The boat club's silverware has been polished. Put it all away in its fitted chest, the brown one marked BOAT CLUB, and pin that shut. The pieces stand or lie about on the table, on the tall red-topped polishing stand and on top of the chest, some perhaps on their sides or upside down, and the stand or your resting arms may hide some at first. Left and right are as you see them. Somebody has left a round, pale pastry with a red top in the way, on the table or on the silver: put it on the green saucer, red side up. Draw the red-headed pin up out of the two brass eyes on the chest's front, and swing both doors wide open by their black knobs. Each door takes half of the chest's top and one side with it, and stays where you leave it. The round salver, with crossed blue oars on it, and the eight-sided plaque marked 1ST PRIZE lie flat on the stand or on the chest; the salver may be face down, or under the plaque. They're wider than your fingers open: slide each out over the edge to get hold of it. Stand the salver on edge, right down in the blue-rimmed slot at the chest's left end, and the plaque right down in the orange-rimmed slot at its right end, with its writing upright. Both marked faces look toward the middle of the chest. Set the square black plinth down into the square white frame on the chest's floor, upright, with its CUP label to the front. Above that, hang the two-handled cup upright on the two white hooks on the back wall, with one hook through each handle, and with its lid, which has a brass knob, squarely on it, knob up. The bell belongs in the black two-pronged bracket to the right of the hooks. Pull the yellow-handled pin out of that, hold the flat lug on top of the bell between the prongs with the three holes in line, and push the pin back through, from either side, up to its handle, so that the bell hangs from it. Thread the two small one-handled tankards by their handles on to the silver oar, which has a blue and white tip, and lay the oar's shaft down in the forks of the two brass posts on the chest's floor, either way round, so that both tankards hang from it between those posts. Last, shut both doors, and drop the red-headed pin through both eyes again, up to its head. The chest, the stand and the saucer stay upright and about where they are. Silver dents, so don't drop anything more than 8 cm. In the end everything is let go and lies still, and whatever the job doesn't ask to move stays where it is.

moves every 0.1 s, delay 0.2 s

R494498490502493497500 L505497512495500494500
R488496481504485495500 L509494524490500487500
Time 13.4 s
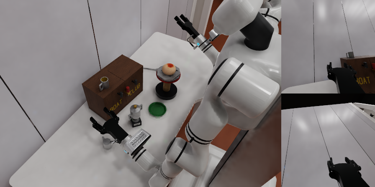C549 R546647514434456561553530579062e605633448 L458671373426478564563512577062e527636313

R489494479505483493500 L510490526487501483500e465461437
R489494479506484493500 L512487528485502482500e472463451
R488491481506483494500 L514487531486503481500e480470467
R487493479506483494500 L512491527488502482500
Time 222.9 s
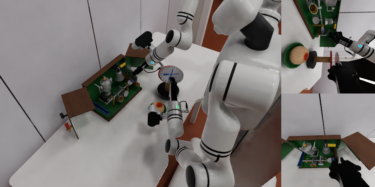C549 R491682442453581534559500581019e546574446 L533671422502500600500400500006e541635300

R497506502 L495499486497500503495
R493511505 L489498472493500506495
R493514505500501499500 L486502464491499507495
R495512503 L487504463490499507495
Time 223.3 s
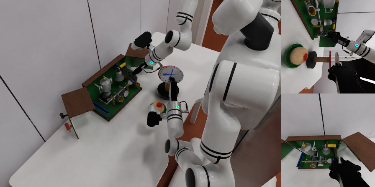C549 R489684444452581534559500581019e546576445 L532669417502504600504400503006e540632295

R497510502 L487502464491499506495
R497509502 L487502464491499506495
R498506501499500500482 L486502464491500507495
R501503499499500500482 L486501464491500507495
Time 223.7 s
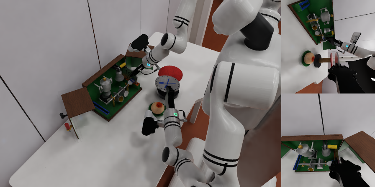C549 R487687446453581535559500581019e546579445 L527669403500516599513402516006e539622281

R501500500500500500493 L486501464490499507495
R500500500500500500495 L483502467489499508495
R500500500500500500495 L478502469487499510495
R500500500500500500495 L484502479491500507495
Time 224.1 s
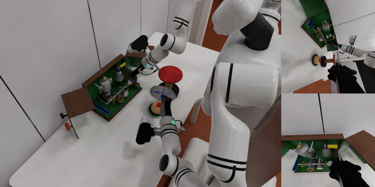C549 R487688445453581534559500581006e546580445 L520668390497529596523407529006e537611272

L482503486490500507495
L475502488487499510495
R500499500499500498495 L470501493486499512495e477479498
R500499500498500496495 L469504497485499512495
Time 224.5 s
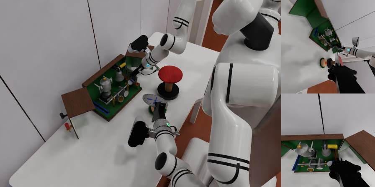C549 R487688445453581534559500581006e546579445 L512668383491543590534416543006e531601269

R500499500496501496495 L468502502486500513495
R499498501496501496495 L466502505486500513495
R499497501497501496495 L465502507486500512495
R498497501497500497495 L465500509486500513495
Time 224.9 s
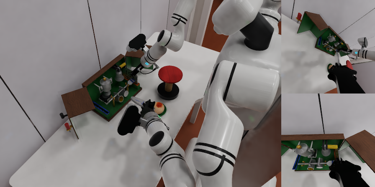C549 R488688445458585531559500581006e546578446 L499670383482559579545434560006e517593273

R499498501 L465499510486500513495e450482542
L466499511486500513495e455483546
L463497512487500514495
L468498513487500512495
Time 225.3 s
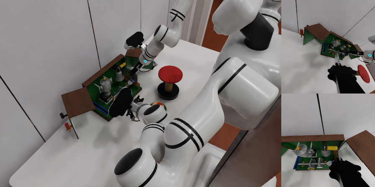C549 R487688445460587529559500581006e546577448 L485671385470571564554457573006e499588287

L468500512487500512495
L467499512487500512495
L468503513487499511495
L471505515489500510495
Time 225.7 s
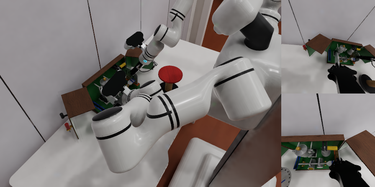C549 R487688445461587529559500581006e547577448 L471672389457576549558482579006e488585305

L480506513492500507495
L487509511496500503495
L490511511
L492511509499500500495
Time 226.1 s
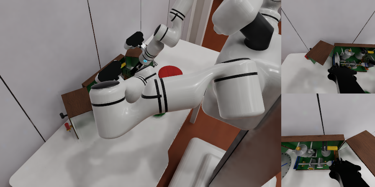C549 R487687445461587529559500581006e547577448 L461674393449576539559498581006e484585318

L495509508
L496507506499501501495
L496506505
L496505505
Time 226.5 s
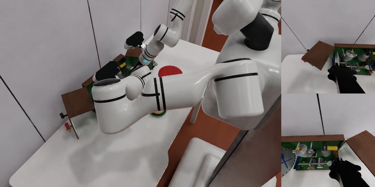C549 R487687446461587529559500581006e547577448 L458678396448576539559499581006e484587322

L497504504
L497504504e500499508
L496505504e500499508
L497502504
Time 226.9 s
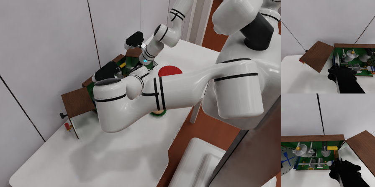C549 R487687446461587529559500581006e547577448 L457680398448576538559499581006e485588323

hold
hold
hold
hold
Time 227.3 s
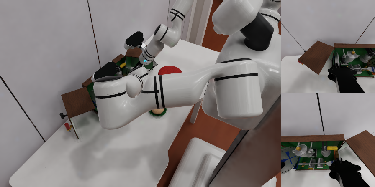C549 R487687446461587529559500581006e547577448 L456681399448576539559499580006e484588325

hold
L499501500
L499502500
R500501500 L499503500
L499503501
L499504501
R500501500 L499505501
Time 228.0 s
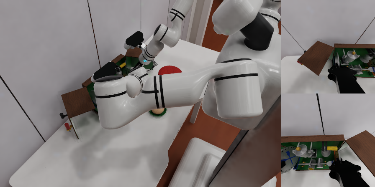C549 R487687446460587529559500581006e547577448 L455682399448576539559499581006e485588325

R500502500 L498505501
R500502499 L498505500
L500503500
hold
